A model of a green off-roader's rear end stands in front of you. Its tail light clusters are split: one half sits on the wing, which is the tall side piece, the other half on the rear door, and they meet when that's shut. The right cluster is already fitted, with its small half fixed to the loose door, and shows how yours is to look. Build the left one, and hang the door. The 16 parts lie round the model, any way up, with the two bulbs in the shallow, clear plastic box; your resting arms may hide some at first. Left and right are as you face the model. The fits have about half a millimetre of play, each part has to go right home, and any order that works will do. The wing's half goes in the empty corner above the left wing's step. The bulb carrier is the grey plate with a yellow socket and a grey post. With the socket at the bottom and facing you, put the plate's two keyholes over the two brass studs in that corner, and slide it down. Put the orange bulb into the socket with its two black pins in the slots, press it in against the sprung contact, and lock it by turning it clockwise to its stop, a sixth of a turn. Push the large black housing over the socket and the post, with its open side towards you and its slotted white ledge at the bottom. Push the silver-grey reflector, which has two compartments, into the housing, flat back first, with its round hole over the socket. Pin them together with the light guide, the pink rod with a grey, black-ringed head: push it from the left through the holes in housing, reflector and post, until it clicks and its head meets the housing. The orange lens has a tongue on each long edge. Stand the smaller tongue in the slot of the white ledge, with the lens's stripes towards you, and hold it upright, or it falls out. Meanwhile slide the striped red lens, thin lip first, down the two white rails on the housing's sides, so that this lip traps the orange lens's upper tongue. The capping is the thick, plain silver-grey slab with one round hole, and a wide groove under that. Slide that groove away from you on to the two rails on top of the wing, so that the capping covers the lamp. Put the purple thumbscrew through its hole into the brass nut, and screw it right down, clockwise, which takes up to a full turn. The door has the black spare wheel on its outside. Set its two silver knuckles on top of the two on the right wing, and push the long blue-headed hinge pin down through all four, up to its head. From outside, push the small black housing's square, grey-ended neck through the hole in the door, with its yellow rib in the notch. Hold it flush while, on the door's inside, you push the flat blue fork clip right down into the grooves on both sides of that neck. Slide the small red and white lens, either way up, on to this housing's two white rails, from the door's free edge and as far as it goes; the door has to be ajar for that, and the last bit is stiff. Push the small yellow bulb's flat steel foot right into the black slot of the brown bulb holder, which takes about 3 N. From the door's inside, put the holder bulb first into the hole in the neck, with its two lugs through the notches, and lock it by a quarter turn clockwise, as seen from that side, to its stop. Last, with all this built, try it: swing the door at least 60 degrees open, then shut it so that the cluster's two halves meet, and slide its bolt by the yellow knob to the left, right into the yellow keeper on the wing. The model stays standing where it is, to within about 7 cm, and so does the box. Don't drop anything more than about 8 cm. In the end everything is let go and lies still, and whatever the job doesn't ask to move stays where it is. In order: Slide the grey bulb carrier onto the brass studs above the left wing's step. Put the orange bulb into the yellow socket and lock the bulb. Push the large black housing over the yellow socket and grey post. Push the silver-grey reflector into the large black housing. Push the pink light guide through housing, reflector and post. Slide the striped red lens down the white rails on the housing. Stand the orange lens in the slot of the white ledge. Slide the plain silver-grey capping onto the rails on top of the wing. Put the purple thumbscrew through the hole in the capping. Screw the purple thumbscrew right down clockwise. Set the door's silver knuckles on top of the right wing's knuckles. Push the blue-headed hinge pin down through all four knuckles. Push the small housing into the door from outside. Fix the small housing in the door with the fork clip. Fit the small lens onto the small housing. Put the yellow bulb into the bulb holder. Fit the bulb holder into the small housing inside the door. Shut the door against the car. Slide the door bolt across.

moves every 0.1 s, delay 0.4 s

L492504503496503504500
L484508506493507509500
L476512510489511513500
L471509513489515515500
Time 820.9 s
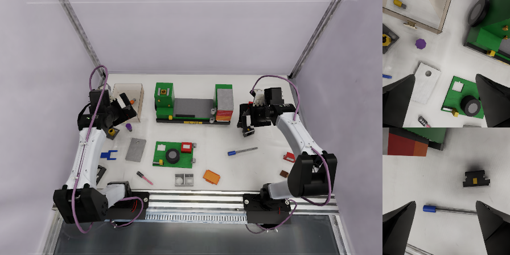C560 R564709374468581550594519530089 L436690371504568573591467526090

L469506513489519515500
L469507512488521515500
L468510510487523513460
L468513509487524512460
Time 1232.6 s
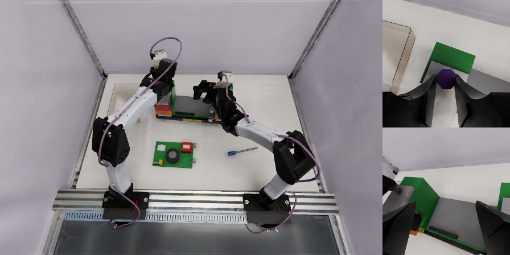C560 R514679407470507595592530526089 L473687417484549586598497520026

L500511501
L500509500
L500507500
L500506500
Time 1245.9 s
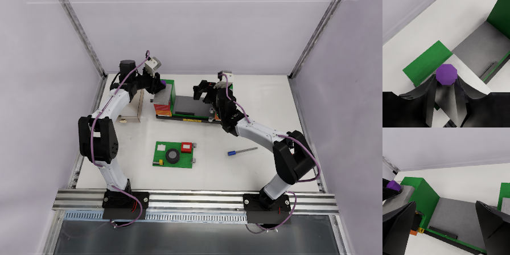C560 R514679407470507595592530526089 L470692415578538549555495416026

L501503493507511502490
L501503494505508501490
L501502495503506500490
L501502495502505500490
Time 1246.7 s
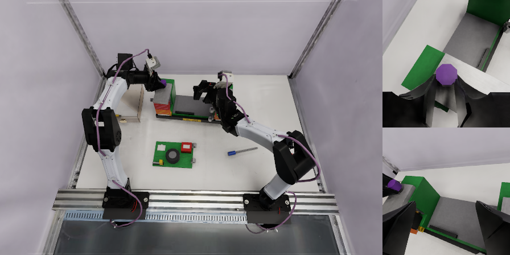C560 R514679407470507595592530526089 L469692416587538530532501405026

L500502497
L501502497
L501502497
L501502497
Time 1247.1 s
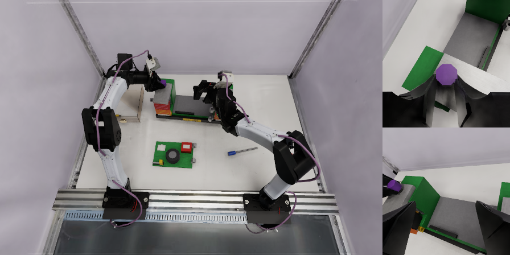C560 R514679407470507595592530526089 L469692415588538528529504404026

L501502497
L501502497
L500502497
L500502497
L500502497498500500527
L500502497498500500527
L500502497498500500526
L500504494496500500500
L500505493495500500500
L500505493495500500500
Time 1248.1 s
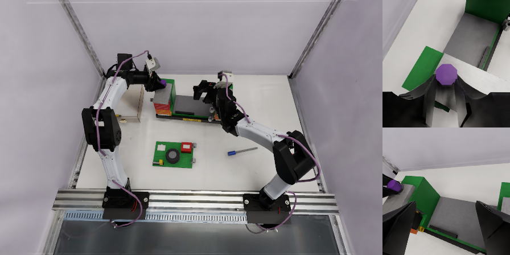C560 R514679407470507595592530526089 L469692416588537529529505404038

L500505493495500500500
L502501494497492499522
L504496496499483499522
L504493497500476499516
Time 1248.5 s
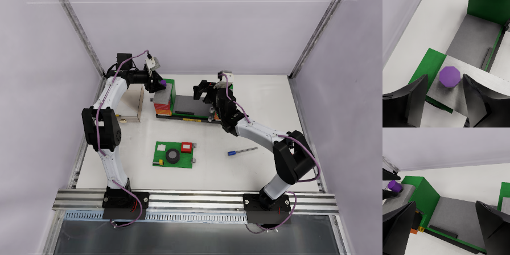C560 R514679407470507595592530526089 L469692416588537529529506404052

L502489502501470500500
L502487509502468500500
L499486513503466499500
L496485514503465498500
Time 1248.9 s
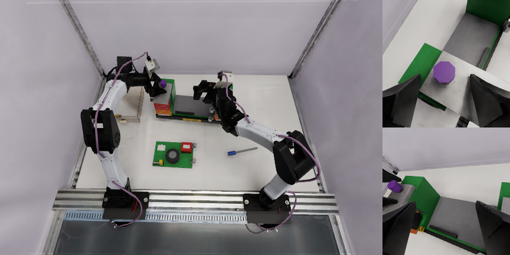C560 R514679407470507595592530526089 L469694413587537533535501406073

L494484514503464498500
L494484513503464497500
L493483512504463497500
L491483511504463497500
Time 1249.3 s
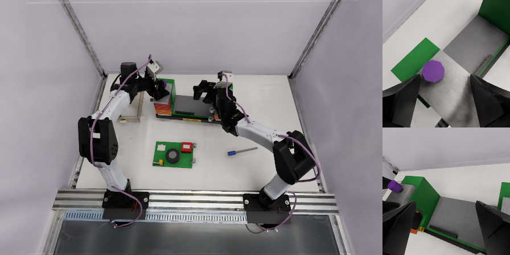C560 R514679407470507595592530526089 L472694411576539552556499417073

L490483511505463497500
L488483510505462497500
L487483509506462497500
L486485509505462498500
